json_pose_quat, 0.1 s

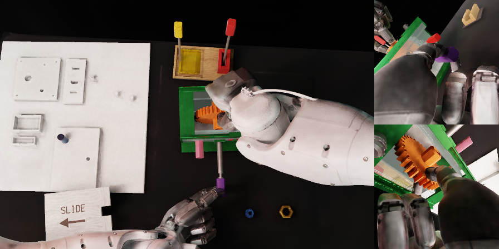R 478 -18 148, -3 0 -100, -99 -16 3, 14, tips -40 -86 194, -37 -105 193, -20 -78 101, 0 -78 92, 18 -85 81. L 311 -24 82, 46 -88 12, 5 -11 -99, 17, tips -45 84 193, -43 110 193, -20 76 99, 0 77 93, 18 84 83. Camera 248 51 965, 24 0 -97, 0 -100 0
{"right": {"position": [0.478, -0.018, 0.148], "rotation": [0.010, 0.760, -0.650, -0.008], "gripper": 0.014, "thumb": [-0.040, -0.086, 0.194], "index": [-0.037, -0.105, 0.193], "middle": [-0.020, -0.078, 0.101], "ring": [0.000, -0.078, 0.092], "little": [0.018, -0.085, 0.081]}, "left": {"position": [0.311, -0.024, 0.082], "rotation": [0.180, -0.160, 0.644, -0.726], "gripper": 0.017, "thumb": [-0.045, 0.084, 0.193], "index": [-0.043, 0.110, 0.193], "middle": [-0.020, 0.076, 0.099], "ring": [0.000, 0.077, 0.093], "little": [0.018, 0.084, 0.083]}}

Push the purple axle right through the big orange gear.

{"right": {"position": [0.479, -0.019, 0.141], "rotation": [0.010, 0.760, -0.649, -0.007], "gripper": 0.000, "index": [-0.037, -0.104, 0.193]}, "left": {"position": [0.311, -0.024, 0.085], "rotation": [0.172, -0.176, 0.646, -0.722], "gripper": 0.000}}
